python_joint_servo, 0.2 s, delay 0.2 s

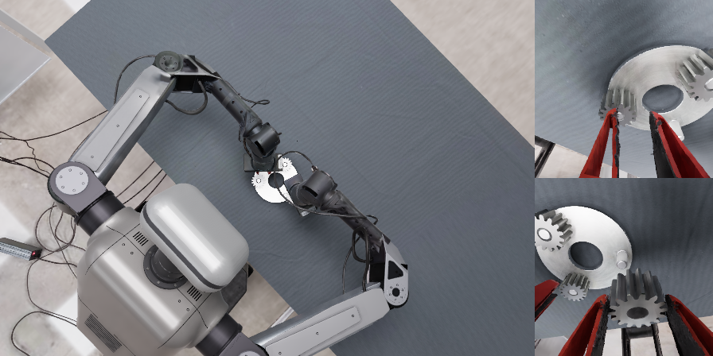R joints 26 152 -61 -6 -87 110, 315 -95 109, -19 5 -98, -29 -96 0, 42. L joints -19 162 -69 14 79 -139, 312 16 61, -18 -20 -96, 73 -68 0, 24. Camera 267 -36 1303, 3 3 -100, 71 -70 1
right.servo_j([0.449, 2.660, -1.058, -0.101, -1.526, 1.912])
right.gripper.move(0.042)
left.servo_j([-0.334, 2.826, -1.202, 0.246, 1.377, -2.425])
left.gripper.move(0.024)

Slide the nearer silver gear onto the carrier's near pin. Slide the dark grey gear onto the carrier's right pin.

right.servo_j([0.415, 2.681, -1.084, -0.129, -1.527, 1.909])
right.gripper.move(0.029)
left.servo_j([-0.352, 2.798, -1.217, 0.227, 1.343, -2.466])
left.gripper.move(0.015)
